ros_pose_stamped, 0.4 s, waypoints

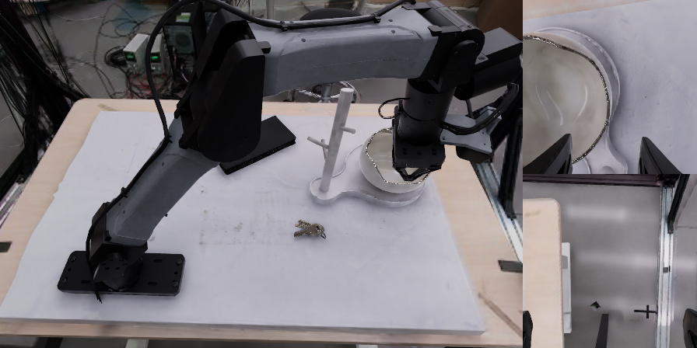R 273 -446 318, 47 0 -88, -2 -100 -1, 98. L 155 -78 139, 12 -22 -97, -97 16 -16, 45. Camera -223 165 563, 63 1 -77, 3 -100 1
right_pose: {position: {x: 0.2728, y: -0.4461, z: 0.3181}, orientation: {x: -0.970, y: 0.012, z: -0.244, w: 0.001}}
right_gripper: {position: 0.0982}
left_pose: {position: {x: 0.1551, y: -0.0781, z: 0.1388}, orientation: {x: 0.636, y: -0.761, z: 0.125, w: 0.025}}
left_gripper: {position: 0.0453}

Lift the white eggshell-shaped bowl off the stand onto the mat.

left_pose: {position: {x: 0.1657, y: -0.0847, z: 0.0690}, orientation: {x: 0.624, y: -0.770, z: 0.132, w: 0.031}}
left_gripper: {position: 0.0451}
